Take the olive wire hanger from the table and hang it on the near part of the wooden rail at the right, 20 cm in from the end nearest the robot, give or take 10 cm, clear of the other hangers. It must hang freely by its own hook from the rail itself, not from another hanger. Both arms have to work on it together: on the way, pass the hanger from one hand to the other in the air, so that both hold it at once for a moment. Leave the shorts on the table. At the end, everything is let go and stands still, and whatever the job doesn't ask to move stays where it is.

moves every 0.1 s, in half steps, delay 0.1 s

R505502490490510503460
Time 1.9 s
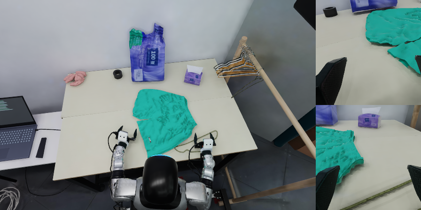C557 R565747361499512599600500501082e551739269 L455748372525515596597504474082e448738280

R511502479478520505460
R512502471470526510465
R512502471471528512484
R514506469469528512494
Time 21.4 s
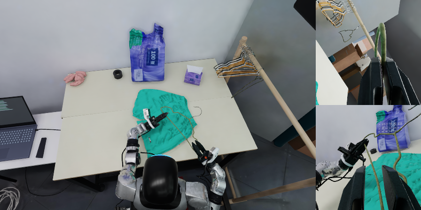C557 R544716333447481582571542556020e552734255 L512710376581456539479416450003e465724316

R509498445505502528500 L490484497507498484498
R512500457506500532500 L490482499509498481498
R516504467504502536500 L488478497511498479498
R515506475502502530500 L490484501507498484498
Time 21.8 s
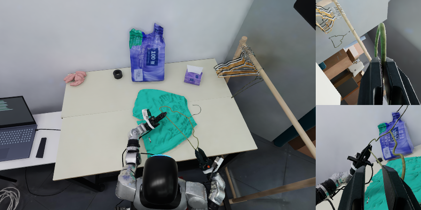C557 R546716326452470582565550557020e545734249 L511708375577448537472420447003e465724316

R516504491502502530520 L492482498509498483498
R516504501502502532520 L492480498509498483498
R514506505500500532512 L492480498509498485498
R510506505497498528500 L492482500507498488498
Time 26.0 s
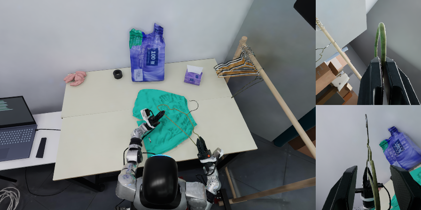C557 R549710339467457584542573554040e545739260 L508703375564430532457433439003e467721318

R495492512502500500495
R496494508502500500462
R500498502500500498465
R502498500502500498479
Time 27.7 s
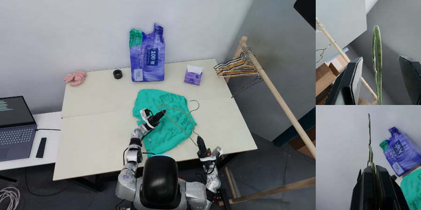C557 R550709340469458585545572553005e546739260 L505705374564430533458433438063e465723317

R571496478497528486496 L457536482501490518520
R567494478497526490496 L465522486503488520508
R569494478499526488496 L471514490503488520500
R575496476497528488496 L474512493503486522500
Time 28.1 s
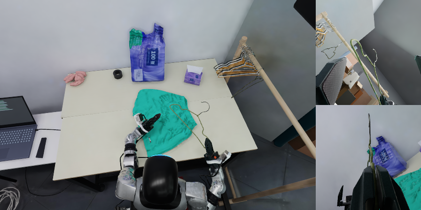C557 R560709338477461589557569544005e548737258 L499710372568436536469430436082e461728312

R571498478497528488496 L476510495503488518500
R571496478497528488496 L476506497503486518500
R577498476495530486496 L476506499501484520500
R571500478495528486496 L478506499501486518500
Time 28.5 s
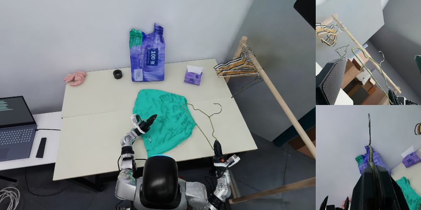C557 R572708334489464592568566534005e550736255 L496712371573445541483428432082e459731308

R575500478495530486496 L478506499501486520500
R581500476495532486496 L476508501501484522500
R573500476495528486496 L478508499501484520500
R575500474495530486496 L480508501501484520500
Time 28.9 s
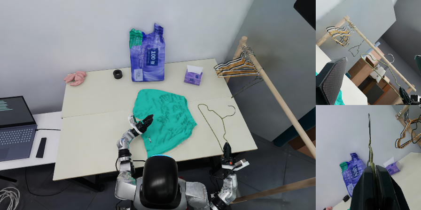C557 R584708331502466594577561520005e552734254 L492713371575453546499428430082e457732305

R579500474493532484496 L478510501499484522500
R573500476493528486496 L478510501499486520500
R575500474493530484496 L476510499501484522500
R581500472495532484496 L476514499501482524500
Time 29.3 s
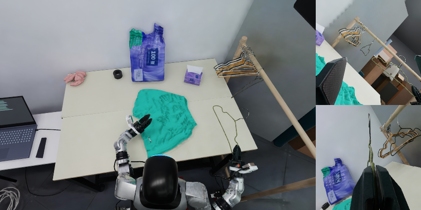C557 R597709327515469594584554504005e555733255 L489713372576462553515430430082e455733303

R571498474495530486496 L478512499499484520500
R571496474495532484496 L476512501499484522500
R573494472493536482496 L472514501499480526500
R569492470491542480496 L466516502502478532500
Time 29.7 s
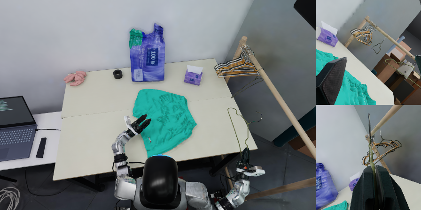C557 R608708324527469591587548490005e557733255 L486714372575471559529434431082e453734301

R555490471489546481496 L466514500502476532500
R529486474489546481496 L474512499499484522500
R509480479489544481496 L486510499499492510500
R495478484489542481496 L492510500
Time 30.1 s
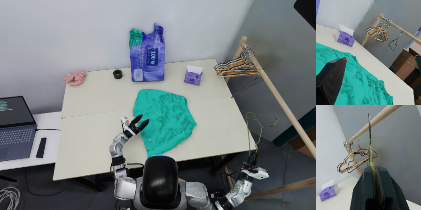C557 R616708319550472582585537462005e555734257 L482715372572481567546441433082e451735298

R487478489489542481496 L494510500
R483478489489542481496 L494510498
R481478487487542481496 L494508498
R481478487487542481496 L494508498
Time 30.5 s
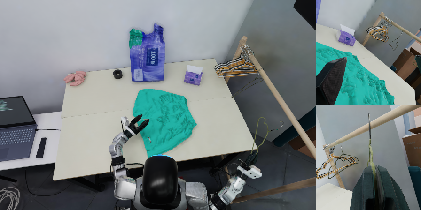C557 R614705317566471570575526440005e550736258 L482715372572481567546441434082e451735298

R481478489487542481496 L494508498
R481480489487544483496 L494508498
R479482489487544483496 L494508498
R479482487487542483496 L494508498
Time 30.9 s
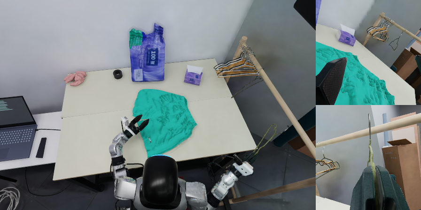C557 R611702315579469553559515421005e547738260 L482716372572482567547441434082e451735298

R479482487487542483496 L496506500
R485488491489528489496
R488490493491526490496
R487490491491526490496
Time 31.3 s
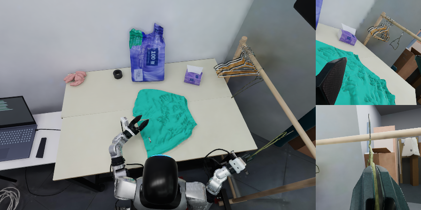C557 R609699313585465540544506410005e546739264 L481716372572482568547441434082e451735298

R486488493491528488496
R485490491491528488496
R485490491491528488496e509500512
R485488491491528490496e509500512
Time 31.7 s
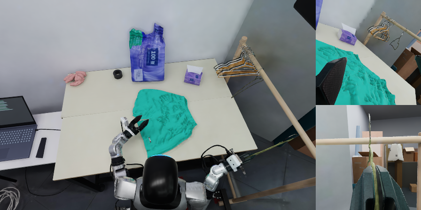C557 R607697312588461527529500404005e546740266 L481716372572482567547441435082e451735298

R490492495494518492496
R494496496496510496496
R496496498
hold
